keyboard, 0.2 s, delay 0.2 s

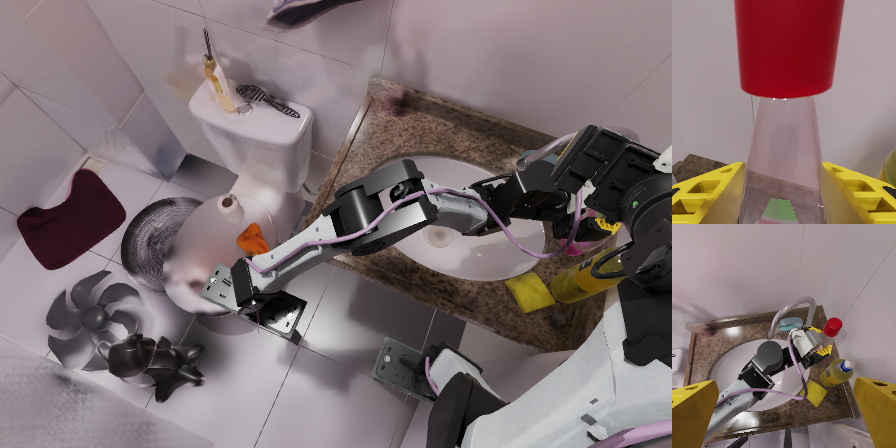R 305 352 190, 41 63 67, 85 0 -52, 94. L 487 639 273, 99 1 -10, -10 0 -99, 49. Camera 814, 0 93 36, 100 0 0

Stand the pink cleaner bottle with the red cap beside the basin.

L> x42
